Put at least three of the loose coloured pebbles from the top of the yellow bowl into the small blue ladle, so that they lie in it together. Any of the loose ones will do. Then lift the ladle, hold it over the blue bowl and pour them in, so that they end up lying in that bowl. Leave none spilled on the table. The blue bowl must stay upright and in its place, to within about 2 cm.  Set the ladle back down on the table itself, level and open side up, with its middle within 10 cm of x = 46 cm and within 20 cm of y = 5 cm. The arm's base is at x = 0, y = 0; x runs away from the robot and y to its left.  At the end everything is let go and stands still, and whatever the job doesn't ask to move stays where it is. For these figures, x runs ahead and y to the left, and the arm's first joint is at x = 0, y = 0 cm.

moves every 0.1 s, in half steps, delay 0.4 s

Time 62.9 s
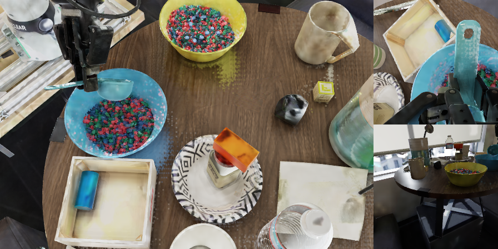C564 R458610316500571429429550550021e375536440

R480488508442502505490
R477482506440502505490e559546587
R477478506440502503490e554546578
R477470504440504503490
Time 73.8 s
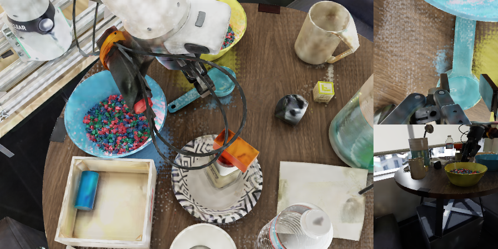C564 R504628332530594513455502589043e402528401

R487498495502504509500
R487506495502502509500
R489506496502502509500
R489506496502502509500
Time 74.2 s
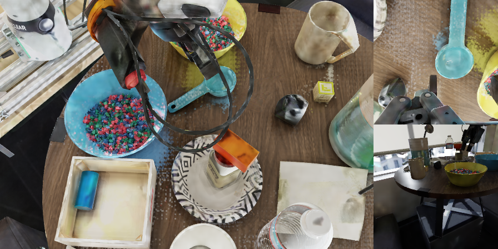C564 R504614332531594513455502589060e398528404

R493504495501504506500
R499504496
R501504496
hold
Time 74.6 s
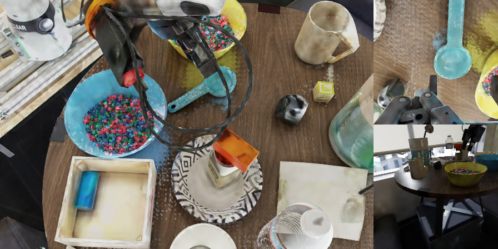C564 R503614332529595513455501589060e398528404

hold
hold
hold
hold
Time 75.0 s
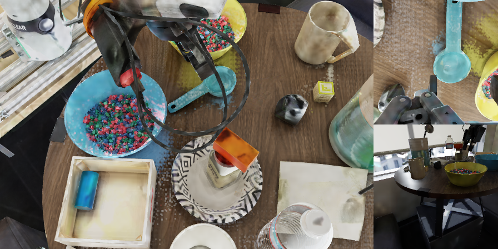C564 R502615332528595513457500590060e398528404

hold
hold
hold
hold
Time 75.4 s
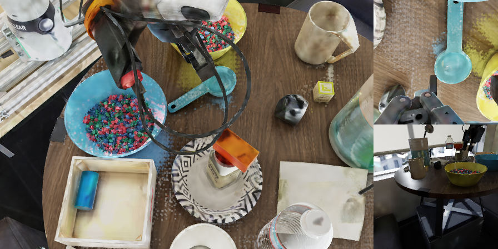C564 R502615331527595513457500590060e399528404

hold
hold
hold
hold
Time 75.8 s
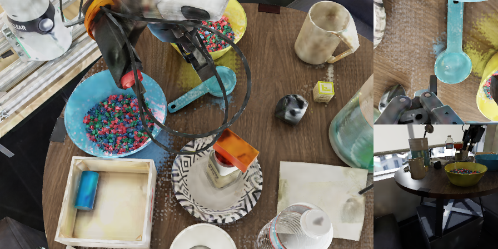C564 R502615331527595513457500590060e399528404

hold
hold
hold
hold
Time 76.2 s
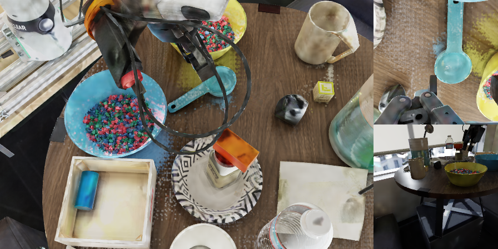C564 R502615331527595513457500590060e399528404

done
